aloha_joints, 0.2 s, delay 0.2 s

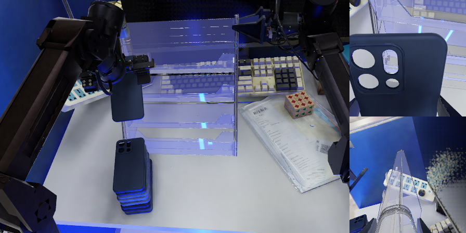R joints 10 167 179 3 -77 31, 577 -31 301, 6 100 4, 95 -4 -30, 41. L joints -14 100 113 -71 -8 -19, 411 224 281, 53 2 -85, 11 -99 5, 71. Camera -121 2 766, 65 15 -74, 9 -99 -12
[-0.249, 1.741, 1.966, -1.237, -0.141, -0.327, 0.81, 0.182, 2.915, 3.121, 0.057, -1.338, 0.536, 0.47]

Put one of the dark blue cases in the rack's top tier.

[-0.246, 1.785, 2.060, -0.949, -0.200, -0.218, 0.66, 0.182, 2.915, 3.121, 0.057, -1.337, 0.536, 0.29]
